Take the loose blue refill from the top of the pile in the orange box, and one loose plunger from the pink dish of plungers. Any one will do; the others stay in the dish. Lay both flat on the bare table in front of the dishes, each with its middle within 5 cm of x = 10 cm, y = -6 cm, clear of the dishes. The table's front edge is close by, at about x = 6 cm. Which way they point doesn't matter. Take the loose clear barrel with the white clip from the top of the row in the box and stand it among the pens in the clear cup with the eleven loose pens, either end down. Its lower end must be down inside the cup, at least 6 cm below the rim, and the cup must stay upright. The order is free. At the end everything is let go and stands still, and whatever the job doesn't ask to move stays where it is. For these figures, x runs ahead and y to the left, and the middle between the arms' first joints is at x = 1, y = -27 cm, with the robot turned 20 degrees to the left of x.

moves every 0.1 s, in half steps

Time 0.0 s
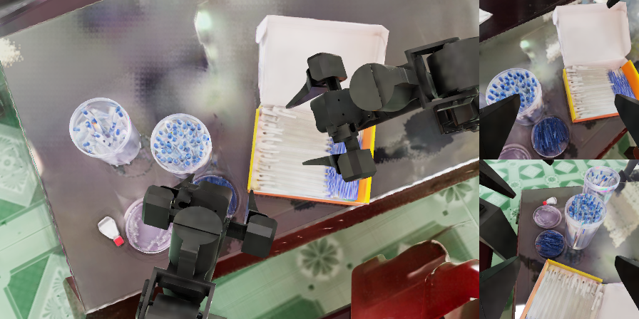C582 R521714289427566479472500596087 L493715271521567572596499473087

R504506500495506495500 L500512500496498500500
R508514499493510489500 L498524498492498503500
R514526496485524480493 L494552497487494506487
R519538494478532470493 L491570495481492508487
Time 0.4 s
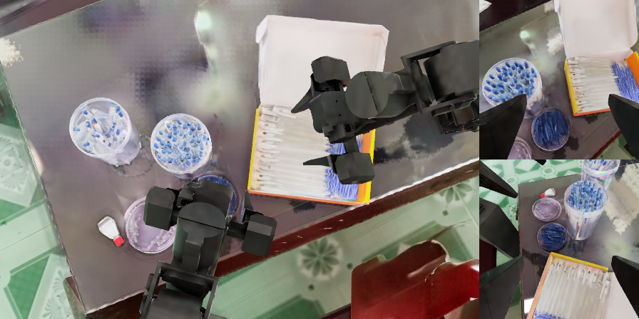C582 R523717289432571482483509598079 L493722270518572567597500475072

R527552493471546461493 L491602495471488512484
R531560492468554456495 L489614495467486514488
R535562490470562455490 L489626493466486516477
R535562490475564457500 L487624492468486518494
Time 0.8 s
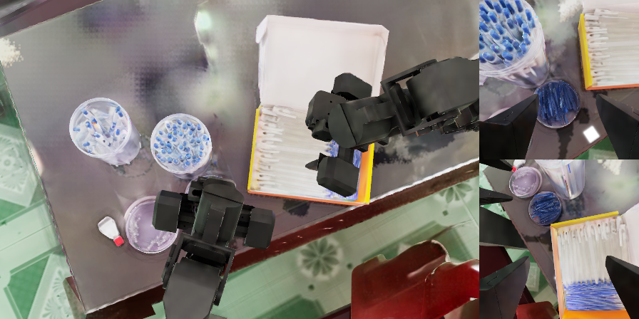C582 R530729287451586490527526593066 L490745268504586550598505483043

R537562489481566460489 L489606493474488515478
R535564490485568462500 L491586495477490513500
R535562492494570466490 L496556499485494510493
R537562491498572470500 L496538499491496507509
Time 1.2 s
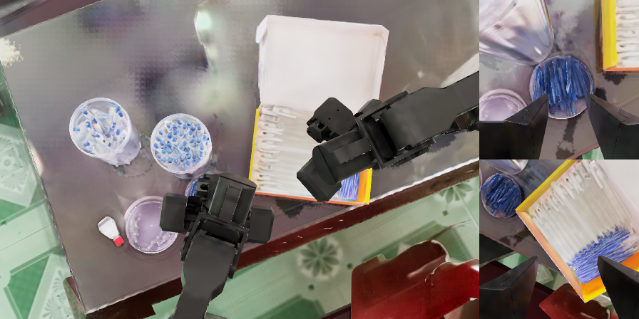C582 R536740285470595500568521571054 L489759267494592538599512488034

R537560491503574475490 L498518500
R537562491507574479500 L500506500
R535560494514572484490
R533560492519570488500
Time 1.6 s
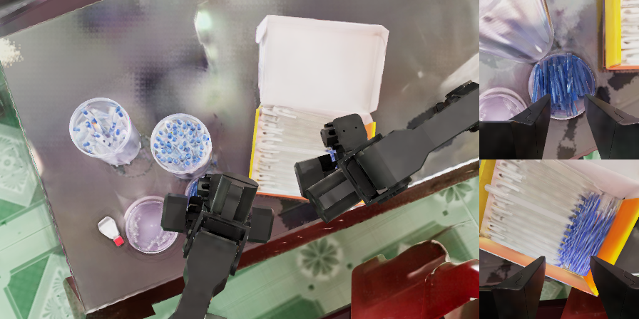C582 R544753283491598520597504523037 L489762267493593537598513488030

R532552494519560490490
R528544495517550492500
R518530496512534497500
R512518497508522499500
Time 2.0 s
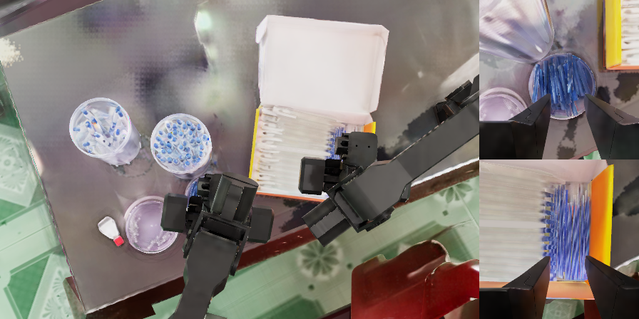C582 R549761282502595531600500492031 L489762267492593537598513488030

R506508499504510500500
hold
hold
hold
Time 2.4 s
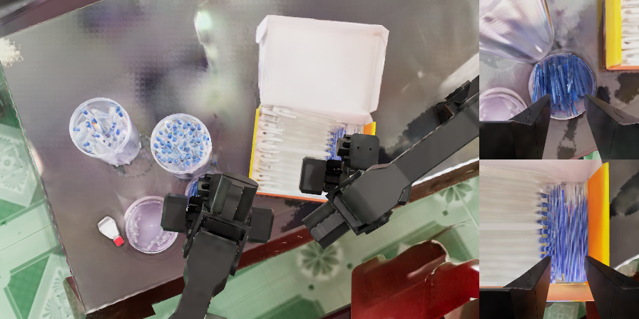C582 R549762282504594533599500489030 L489762267492593537598513488030

hold
R498510502 L501510506
R499520504 L501518512
R502544514502502498489 L501544522500498500490
R500562516500502500489 L504560530500498500490
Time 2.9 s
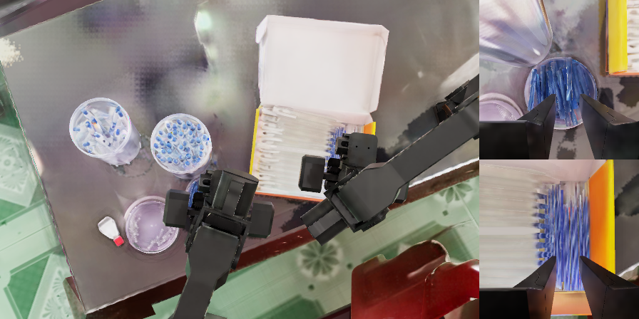C582 R550768284505594533599499488019 L489767270492593537599513489019

R500562514500502500494 L504560530500498500494
R499554510 L503554524
R499536506 L499538512
R500526502 L499528504
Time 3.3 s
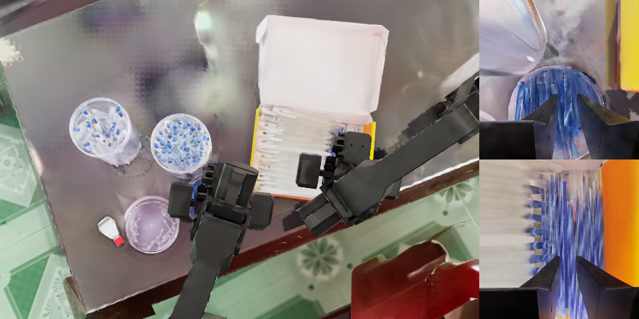C582 R549777286504594533599500488015 L489776273492592537599513490017

R500516498 L500516500
R500510500 L500512500
R500504500 L502504500
L500504500
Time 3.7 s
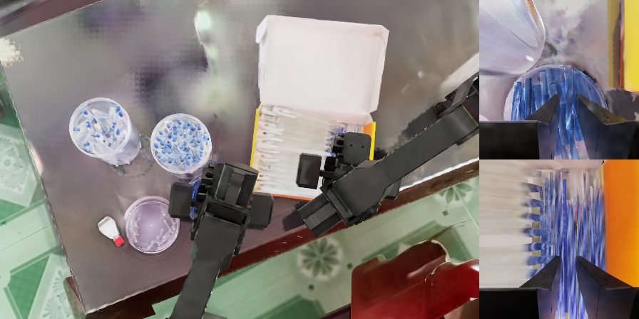C582 R550778286504594533599500488015 L489779273492593537599513490015

hold
hold
hold
hold
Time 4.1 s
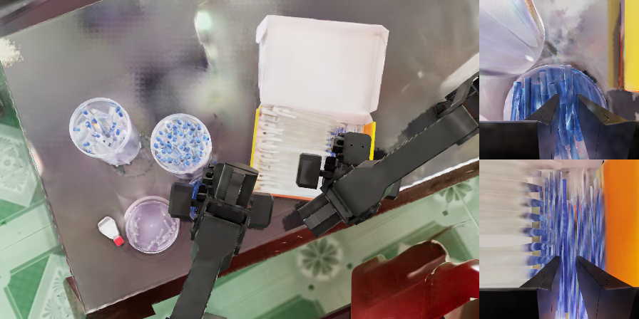C582 R550778286504594533599500488015 L489779273492593537599513490015

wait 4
R500500500
R500498500
R502498500500500500486 L500500500500500500486
R500500500500500500486 L500500500500500500486
hold
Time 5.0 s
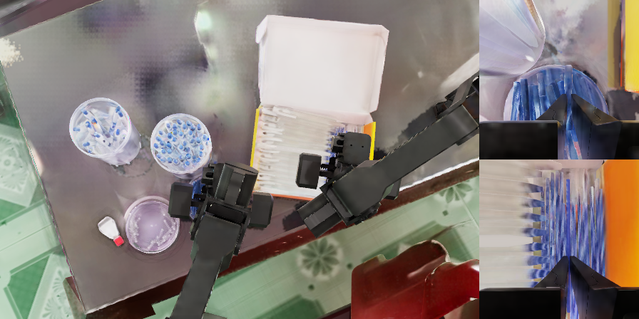C582 R549778286504594533599500488000 L489779274492593537599513490003

hold
hold
hold
R500496498 L500494498
R500490498 L500488496
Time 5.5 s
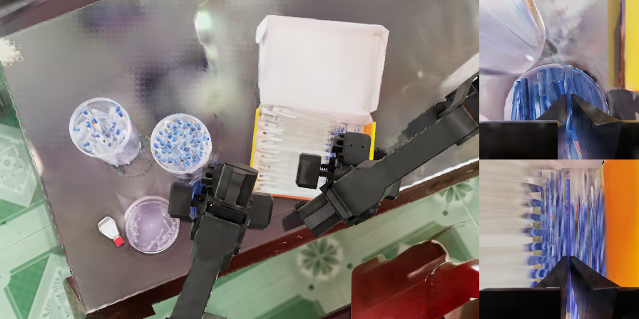C582 R549778286504594533599500488000 L489778273492593537599513490003

R500468498 L499468490
R500446498 L498450486
R499426494 L498452486
R498416486 L499464490
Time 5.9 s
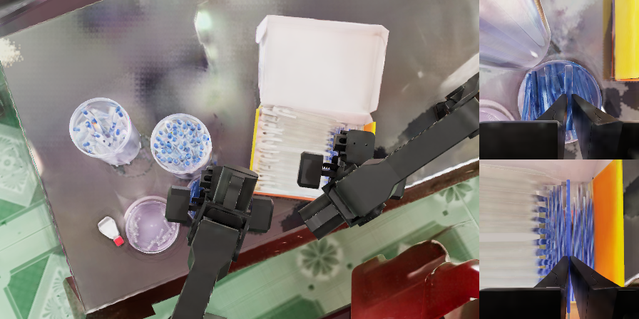C582 R549767285504594533599499488000 L489771271492593537599513489003

R498434486 L499482494
R499456488 L500492500
R501480494
R500492496
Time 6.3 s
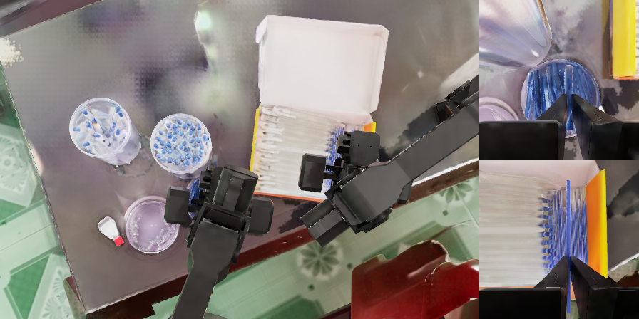C582 R549759283504594533599500488000 L489769270492593537599513489003

hold
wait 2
L499500492500510500498
L498502484498520500498
L498510464494542503498
